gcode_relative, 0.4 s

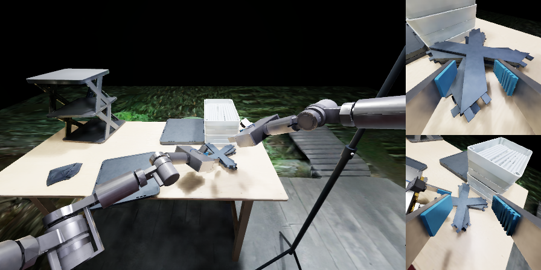R 626 -130 176, 69 41 -60, 60 -78 17, 58. L 639 -28 50, 63 -59 -50, -68 -73 0, 58. Base. Camera 53 1 545, 84 1 -54, 1 -100 0

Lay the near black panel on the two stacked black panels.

T1 G91 G1 X0.0 Y0.0 Z0.0 A0.0 B0.0 C0.0 S58.2
T2 G91 G1 X-4.0 Y2.5 Z18.5 A0.0 B-0.3 C0.4 S58.2
